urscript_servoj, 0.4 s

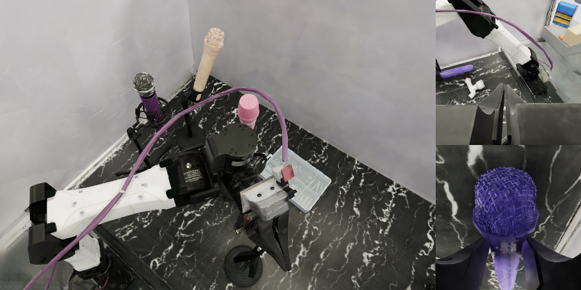R joints -20 135 114 -66 -2 -19, 410 -457 40, 6 0 -100, 0 -100 0, 37. L joints -34 99 96 0 80 1, 248 -63 398, -41 -91 0, -91 41 2, 0. Camera 149 -3 853, 39 29 -87, 61 -79 0
servoj([-0.3484, 2.3485, 1.9863, -1.1585, -0.0267, -0.3397]) # right
rq_move(152) # right
servoj([-0.5938, 1.7269, 1.6793, 0.0064, 1.3901, 0.0159]) # left
rq_move(255) # left

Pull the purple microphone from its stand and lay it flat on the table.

servoj([-0.3491, 2.3585, 1.9662, -1.1267, -0.0321, -0.3442]) # right
rq_move(255) # right
servoj([-0.5924, 1.7140, 1.6188, 0.0595, 1.3894, 0.0205]) # left
